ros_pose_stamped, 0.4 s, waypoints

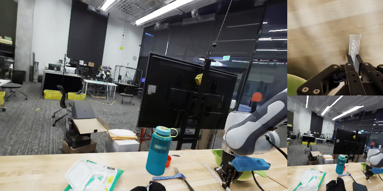R 521 -165 14, -2 -11 -99, 29 95 -11, 11. Camera 201 499 419, 88 -45 -12, -43 -88 19
pose: {position: {x: 0.5212, y: -0.1646, z: 0.0142}, orientation: {x: -0.145, y: -0.988, z: 0.054, w: 0.005}}
gripper: {position: 0.0105}

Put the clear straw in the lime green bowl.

pose: {position: {x: 0.5165, y: -0.1591, z: 0.0354}, orientation: {x: -0.144, y: -0.988, z: 0.053, w: 0.009}}
gripper: {position: 0.0099}
